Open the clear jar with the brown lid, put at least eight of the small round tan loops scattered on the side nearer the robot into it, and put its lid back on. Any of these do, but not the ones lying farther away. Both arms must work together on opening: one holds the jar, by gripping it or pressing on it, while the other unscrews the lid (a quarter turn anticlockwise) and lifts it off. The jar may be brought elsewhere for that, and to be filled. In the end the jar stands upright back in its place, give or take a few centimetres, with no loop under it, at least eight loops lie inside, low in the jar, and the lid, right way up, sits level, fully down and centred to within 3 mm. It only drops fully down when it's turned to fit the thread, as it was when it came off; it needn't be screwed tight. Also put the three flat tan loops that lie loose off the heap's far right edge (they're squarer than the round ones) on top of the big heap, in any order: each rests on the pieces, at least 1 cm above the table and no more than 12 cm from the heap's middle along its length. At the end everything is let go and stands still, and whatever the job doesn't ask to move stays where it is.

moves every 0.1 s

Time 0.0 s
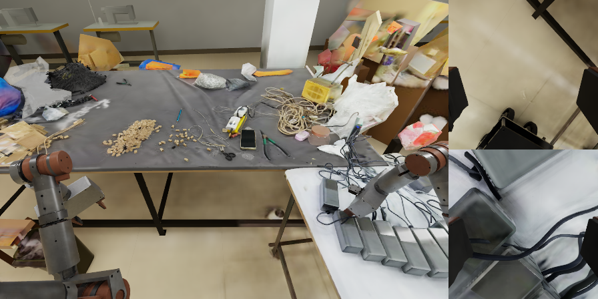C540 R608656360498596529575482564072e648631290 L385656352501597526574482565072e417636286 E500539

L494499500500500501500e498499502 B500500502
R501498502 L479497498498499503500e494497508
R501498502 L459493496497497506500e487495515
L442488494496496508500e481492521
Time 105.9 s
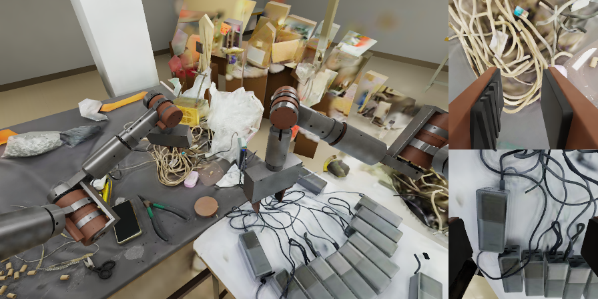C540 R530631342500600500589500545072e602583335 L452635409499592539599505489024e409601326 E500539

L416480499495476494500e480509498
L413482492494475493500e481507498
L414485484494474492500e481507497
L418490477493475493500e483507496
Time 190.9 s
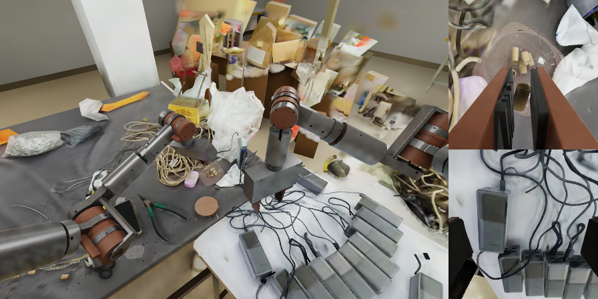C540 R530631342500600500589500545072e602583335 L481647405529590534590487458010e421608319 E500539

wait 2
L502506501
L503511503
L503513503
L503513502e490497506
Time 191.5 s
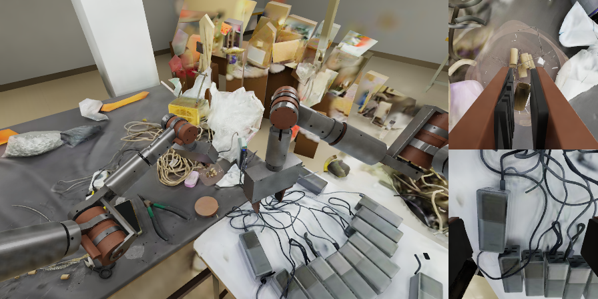C540 R530631342500600500589500545072e602583335 L483652406530589534590486458010e421608319 E500539

L502510502e487496508
L500511503
L503511504
L504512504
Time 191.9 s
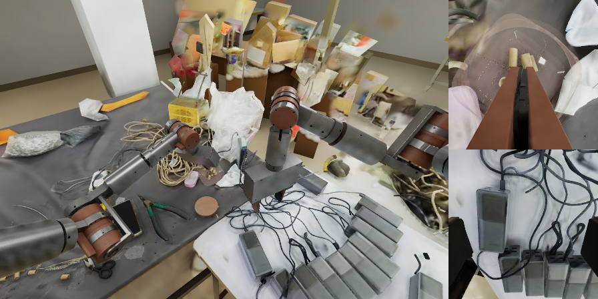C540 R530631342500600500589500545072e602583335 L483657407529590534590486459000e418606320 E500539

L504512504e497493506
L504512504e496492507
L502512505
L500500500
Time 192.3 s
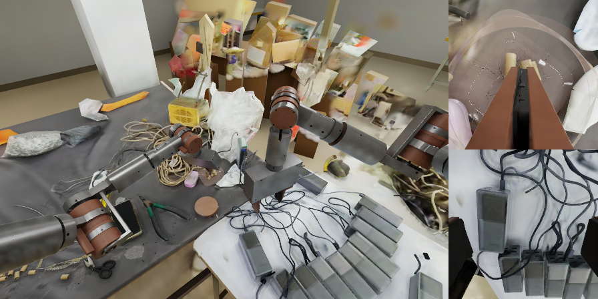C540 R530631342500600500589500545072e602583335 L484662409529590534590486459000e418604322 E500539

L500500500
L502504502
hold
hold
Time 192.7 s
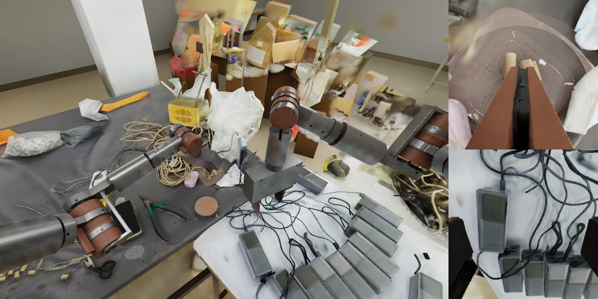C540 R530631342500600500589500545072e602583335 L484662409529590534590487459000e418604322 E500539

L498494498
L496489496
L496488495
L496488495
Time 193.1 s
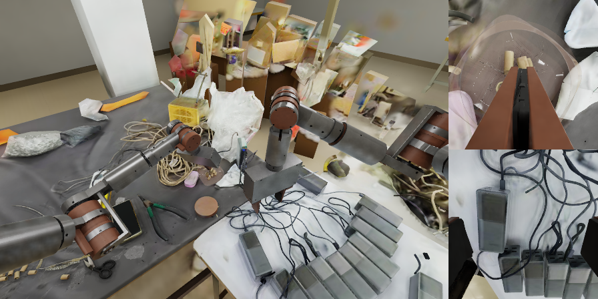C540 R530631342500600500589500545072e602583335 L484657407529590534590487458000e416605322 E500539

L497492497e488498505
L497492497e487497506
L495490496
L496488496
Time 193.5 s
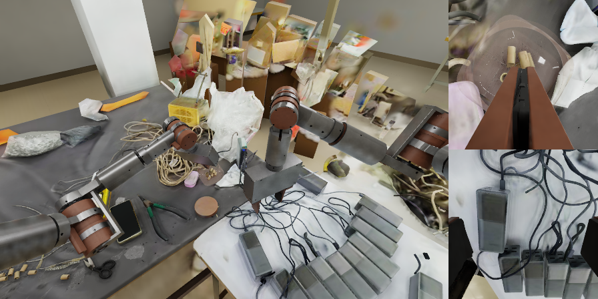C540 R530631342500600500589500545072e602583335 L482653406529590534590487458000e412605323 E500539

L497488496
L497492497
L497491497500500500527e491497504
L496489496500500500527e489496505
